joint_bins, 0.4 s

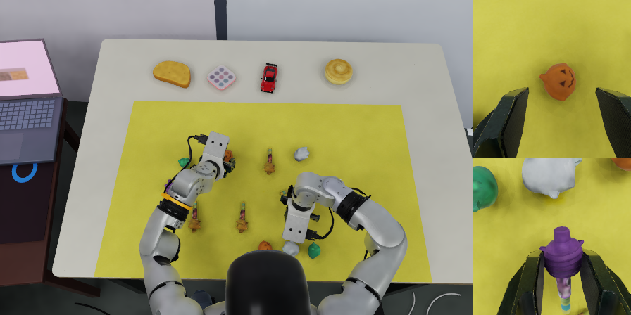R joints -81 -55 76 9 2 -32 80, 251 -109 39, -18 5 -98, 29 96 0, 26. L joints -67 32 -31 21 -64 60 19, 422 69 61, 65 -27 -71, -36 -93 2, 51. Camera -10 42 972, 43 -1 -90, -2 -100 0

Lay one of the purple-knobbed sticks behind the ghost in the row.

116 141 153 144 123 104 111 0 128 128 128 128 128 128 128 166
